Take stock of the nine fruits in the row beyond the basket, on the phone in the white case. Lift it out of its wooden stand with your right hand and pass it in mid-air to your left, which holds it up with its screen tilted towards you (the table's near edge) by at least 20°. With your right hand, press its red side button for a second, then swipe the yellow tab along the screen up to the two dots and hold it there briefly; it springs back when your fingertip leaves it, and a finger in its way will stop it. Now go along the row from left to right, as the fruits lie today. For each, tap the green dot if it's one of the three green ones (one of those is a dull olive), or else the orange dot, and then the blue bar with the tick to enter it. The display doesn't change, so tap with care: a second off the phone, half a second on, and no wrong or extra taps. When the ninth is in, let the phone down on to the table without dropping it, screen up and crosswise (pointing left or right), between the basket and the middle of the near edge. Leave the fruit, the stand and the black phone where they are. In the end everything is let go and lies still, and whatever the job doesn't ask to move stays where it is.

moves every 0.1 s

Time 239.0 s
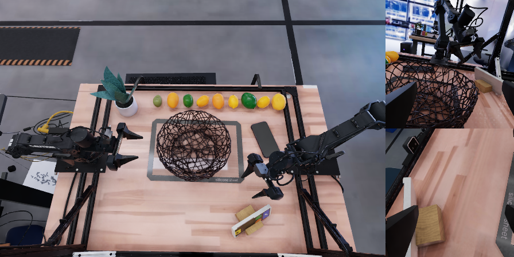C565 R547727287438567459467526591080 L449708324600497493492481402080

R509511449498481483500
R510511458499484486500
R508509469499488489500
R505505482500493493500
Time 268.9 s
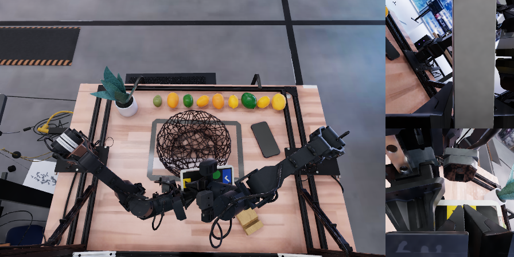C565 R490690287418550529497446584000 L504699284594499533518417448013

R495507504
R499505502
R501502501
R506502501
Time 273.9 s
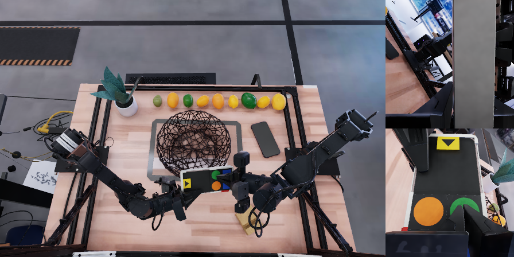C565 R515691293418550530497445584000 L504698284594499533518417448013

R497507506
R498505503
hold
L500498498
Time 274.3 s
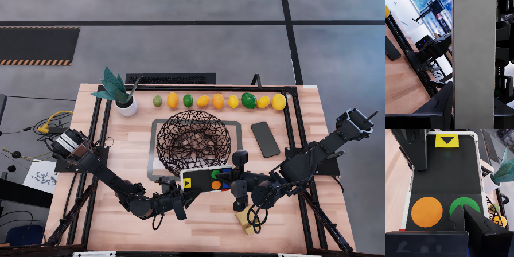C565 R515693294418549529497446584000 L504699284594500534519417447013

L500498499
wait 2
R501494496
R502489493
R505492494
R508497497
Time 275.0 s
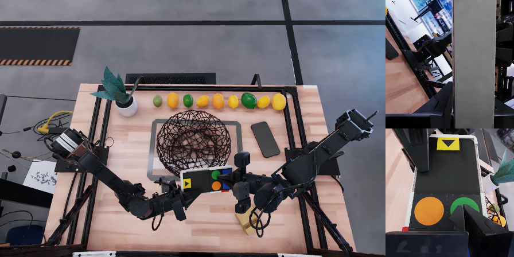C565 R516691292418549529497445584000 L504698284594499533517416448013

R509501498
R509500499
R508501499
R508502499
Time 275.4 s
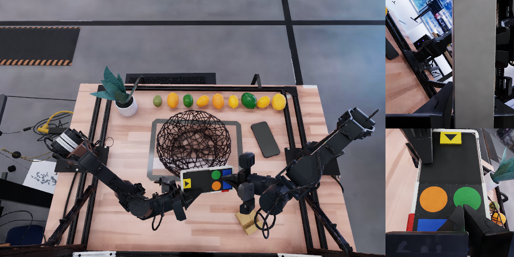C565 R519691292418549529497445584000 L504698284594499533518417448013

R508503500
R508503500
R505503501
R501502502
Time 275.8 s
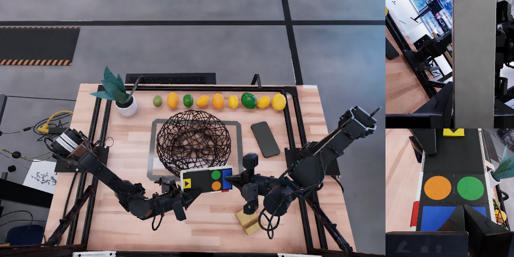C565 R522693292418549529497445584000 L504698284594499533518417448013

R499504504
R499506504
R499504502
hold
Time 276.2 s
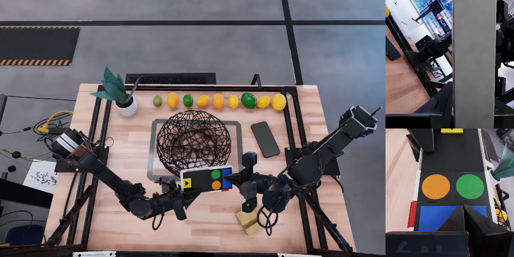C565 R522694293418549529498446584000 L504699284594500534519417447013

hold
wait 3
R501495497
R503490493
R499492491
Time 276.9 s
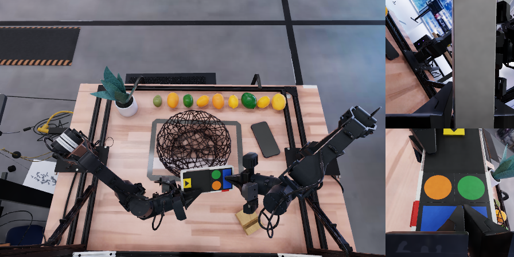C565 R522693292418549529497445584000 L504698284594499533518417448013

R494498491
R491501492
R492501491
R492501492
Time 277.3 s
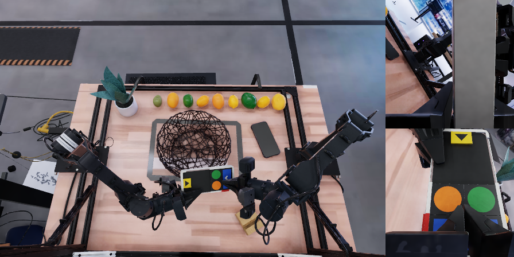C565 R519694288418549529497445584000 L504698284594499533518417448013

R492502493
R495501495
R495501496
R495501495
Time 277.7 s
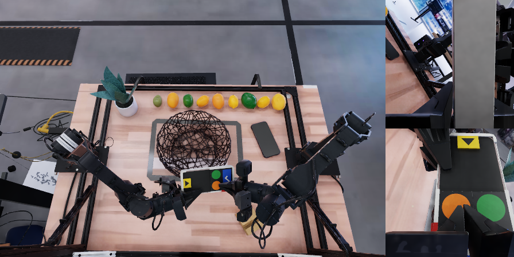C565 R517695286418549529497445584000 L504698284594499533518417448013

R494502495
R497500496
R499501500
R499502501
